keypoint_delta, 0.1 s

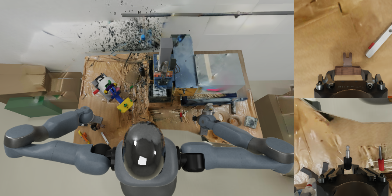R 353 1234 313, 4 94 33, -100 1 8, 19. L -389 1269 265, 0 100 0, -23 0 -97, 63. Camera 1283, -1 93 36, 100 1 0

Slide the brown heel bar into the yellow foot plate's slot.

R495499502480503498512501496 L502488502504500516496500484
